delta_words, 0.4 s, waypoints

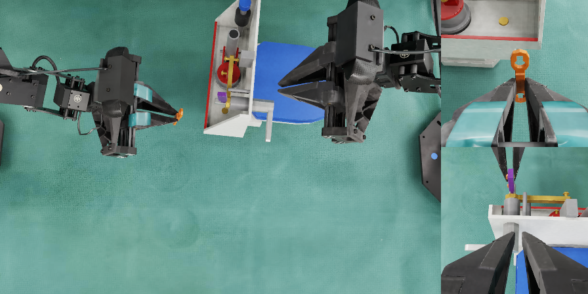R 111 551 190, -78 62 7, 9 0 100, 2. L -50 697 190, 83 56 -1, -2 1 -100, 7. Camera 801, 4 98 20, 100 -4 0

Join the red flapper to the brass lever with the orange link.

R right 0 close 1 L right 26 up 39 away 68 tipnear 2 cw 4 tipright 21 close 7
